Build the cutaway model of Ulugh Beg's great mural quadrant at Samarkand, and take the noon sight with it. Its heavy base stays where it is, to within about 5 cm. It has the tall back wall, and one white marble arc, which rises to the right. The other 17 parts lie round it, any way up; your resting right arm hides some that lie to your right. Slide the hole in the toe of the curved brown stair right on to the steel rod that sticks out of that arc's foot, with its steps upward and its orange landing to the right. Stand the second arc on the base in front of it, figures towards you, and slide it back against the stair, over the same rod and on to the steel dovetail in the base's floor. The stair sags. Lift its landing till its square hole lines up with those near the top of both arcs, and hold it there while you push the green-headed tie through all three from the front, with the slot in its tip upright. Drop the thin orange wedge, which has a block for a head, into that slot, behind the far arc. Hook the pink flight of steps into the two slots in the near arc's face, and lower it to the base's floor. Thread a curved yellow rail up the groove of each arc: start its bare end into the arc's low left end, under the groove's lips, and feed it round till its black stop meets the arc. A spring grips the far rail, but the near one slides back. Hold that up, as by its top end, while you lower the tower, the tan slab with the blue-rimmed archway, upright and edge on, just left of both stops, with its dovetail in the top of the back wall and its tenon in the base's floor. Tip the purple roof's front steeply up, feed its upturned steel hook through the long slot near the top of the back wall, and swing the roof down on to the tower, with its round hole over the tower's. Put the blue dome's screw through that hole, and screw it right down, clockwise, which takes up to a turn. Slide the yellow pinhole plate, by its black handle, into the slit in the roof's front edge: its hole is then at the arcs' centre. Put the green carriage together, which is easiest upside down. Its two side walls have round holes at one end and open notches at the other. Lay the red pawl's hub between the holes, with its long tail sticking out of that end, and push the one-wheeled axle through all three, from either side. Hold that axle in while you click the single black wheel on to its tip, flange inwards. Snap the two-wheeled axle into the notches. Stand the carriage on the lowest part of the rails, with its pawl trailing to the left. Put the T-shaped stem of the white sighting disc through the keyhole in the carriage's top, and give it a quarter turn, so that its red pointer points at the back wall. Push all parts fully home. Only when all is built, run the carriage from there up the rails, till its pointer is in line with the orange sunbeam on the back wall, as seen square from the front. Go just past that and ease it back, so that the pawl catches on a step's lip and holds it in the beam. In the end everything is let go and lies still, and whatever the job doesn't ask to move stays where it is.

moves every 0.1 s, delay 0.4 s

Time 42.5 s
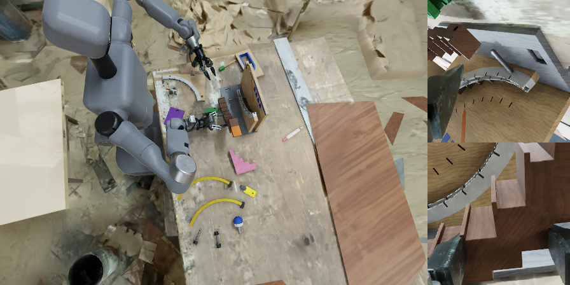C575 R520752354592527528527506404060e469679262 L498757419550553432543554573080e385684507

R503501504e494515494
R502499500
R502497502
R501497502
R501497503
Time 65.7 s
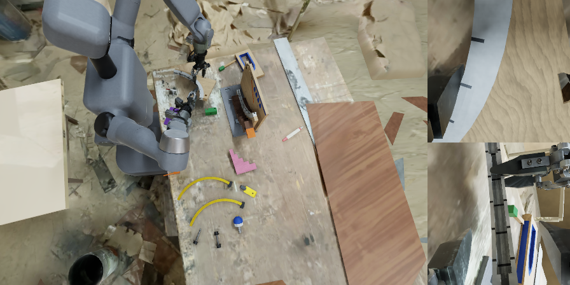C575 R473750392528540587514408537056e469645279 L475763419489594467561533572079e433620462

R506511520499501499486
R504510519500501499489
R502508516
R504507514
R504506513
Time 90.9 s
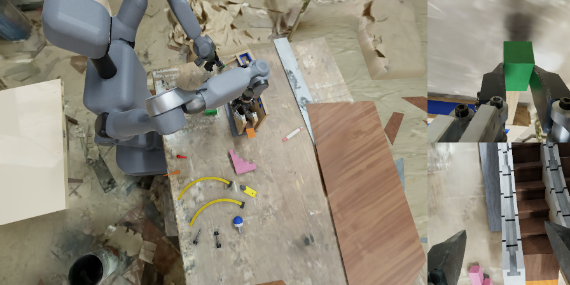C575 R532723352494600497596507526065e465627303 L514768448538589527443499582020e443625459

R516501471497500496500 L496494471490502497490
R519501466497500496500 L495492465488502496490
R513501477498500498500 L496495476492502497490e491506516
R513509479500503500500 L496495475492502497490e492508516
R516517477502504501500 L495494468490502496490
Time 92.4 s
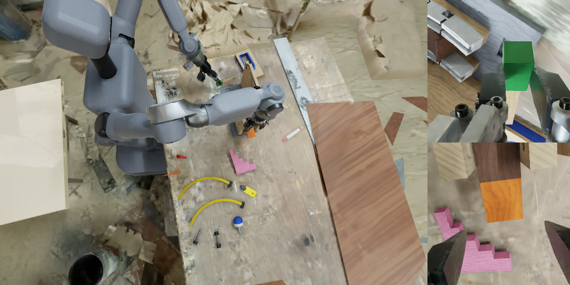C575 R547724327499600493597502523065e466630297 L508757408553583481454547575020e431632477

L492494476493502497490
L493490469491502495490
L489489463489503495490
Re498496504 L492493475493503498490
Re498496505 L493493476493503498490
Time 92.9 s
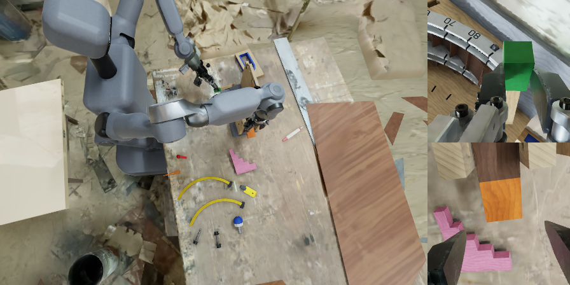C575 R547723327500600493597502523065e466630298 L506752394558574467461561569020e432637481

R501500498 L494489470490502495490
L490488465488502495490e512522505
L491494477493502498490
L494492476492502497490
L495487470489502495490
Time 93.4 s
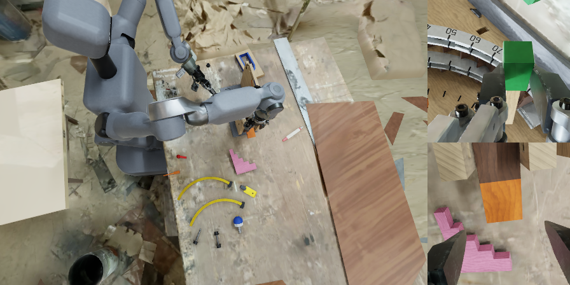C575 R547723327500600493597502523065e466629299 L504747379562563454469574560020e435642483

L491488465488503495490
L493487465488502495490
L495487464487502495490
L496489469488502496490
L499490470488501496490
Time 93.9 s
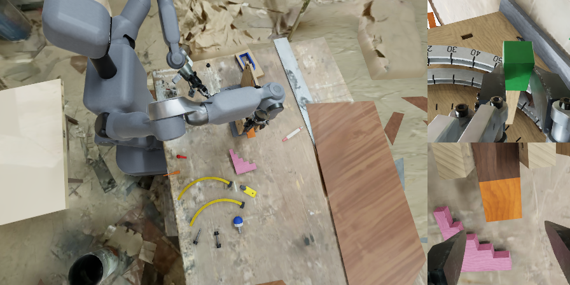C575 R547723327500600493597502523065e466629299 L501741365565549442477586546020e442652483

L501487467487500494490
L500490470488500496490
L500494470489500496490
L503494470490500494490e541473430
L502496472493501492490e533482436
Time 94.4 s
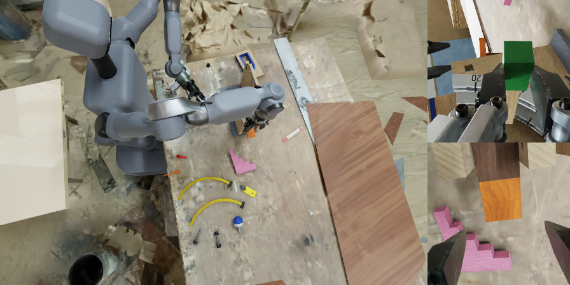C575 R547723327500600493597502523065e466629299 L500733349568528432487596526020e454662475

L503499480495500495490
L505501486496500497490
L507501489497500498490
L508500490498500498490
L507498491498501498490e505500487
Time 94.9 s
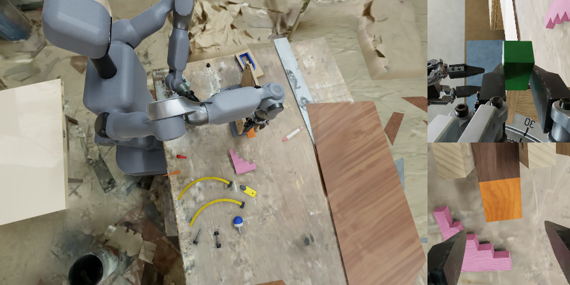C575 R547723327500600493597502523065e466629299 L501730335570510429495599509020e467664455

L505499492e504498486
L506500494499500498490
L505500495
L505500494498500499490
L503499495
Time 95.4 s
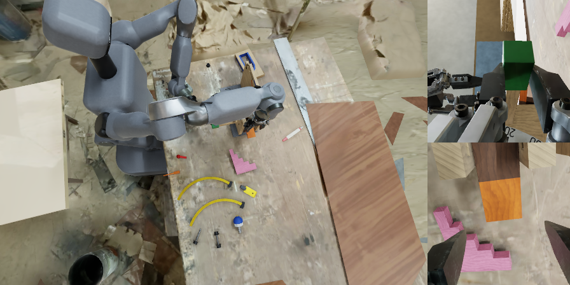C575 R547724327500600493597502523065e466629299 L504730330569505428498600506020e471667449

L501499497e502498493
L500499498e501496494
hold
hold
hold
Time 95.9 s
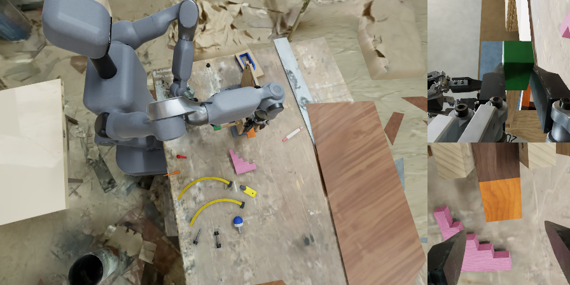C575 R547724327500600493597502523065e466629299 L505730328570503428500600504020e472668446

hold
R500513499
R500524498
R497525497
R498520497
R499517498
R498516498
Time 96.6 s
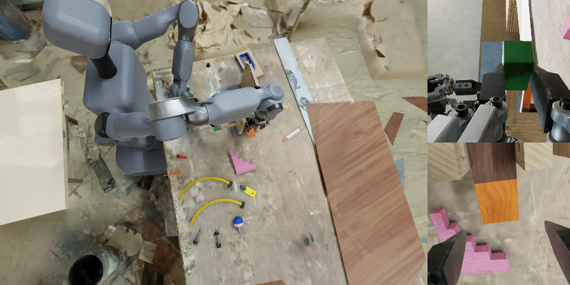C575 R548728327501600493597501524065e467630299 L505730328569503428500600504020e472667445

R498513498
R499510498
R499509498
R499509498
R499509498
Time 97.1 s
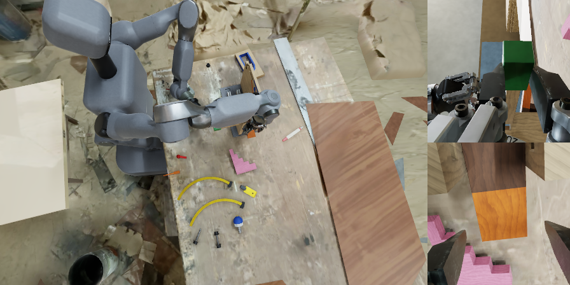C575 R548736326500600493597502524065e469633298 L505730328569503428500600504020e472667445

R499508498
R499506498
R499503498
R499501498
hold
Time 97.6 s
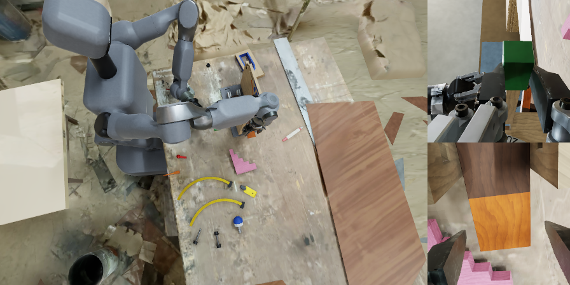C575 R548740326500600493597502524065e470634298 L505730328569503428500600504020e472667445

hold
hold
hold
R500500500500500500460
R500500500500499500460
R500500500500499500460
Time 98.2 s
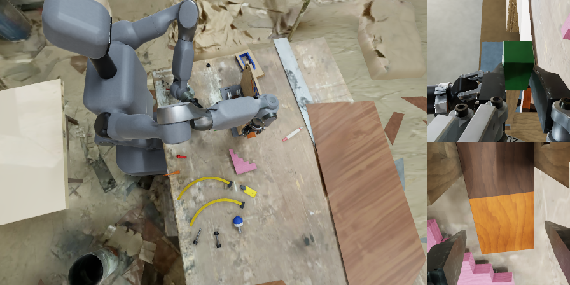C575 R547740326500600493597502523065e470635298 L506730328569503428500600504020e472667445

R500500500500500500460
R500500500500500500460
R500500500500500500460
hold
hold
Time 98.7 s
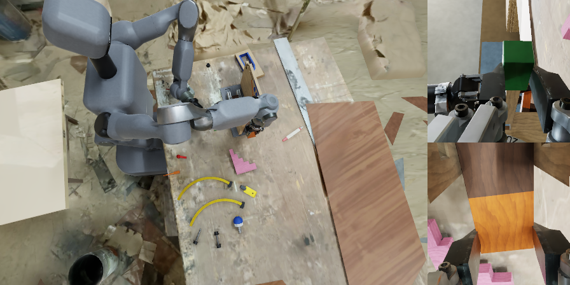C575 R548740326500600493597502524042e470635298 L506730328569503428500600504020e472667445

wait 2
R500494502498500499490
R499489504496500499490
R500485506494500498490
R500484506494500498490
R500484506494500498490
R500484507494500499490
R500484507494499498490
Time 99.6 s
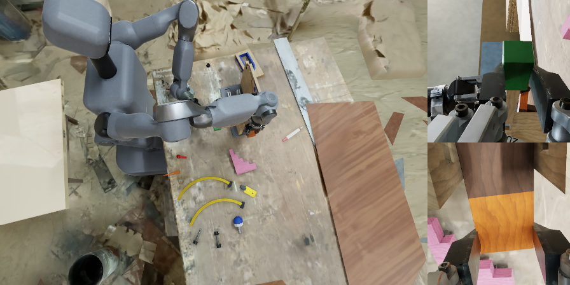C575 R547738327501599488597502523042e469633300 L506730328569503428500600504020e472667445

R500485507495499498490e498496508
R499485507495500498490e498497507
R499485508495500499490
R500489506497500499490
R501494503
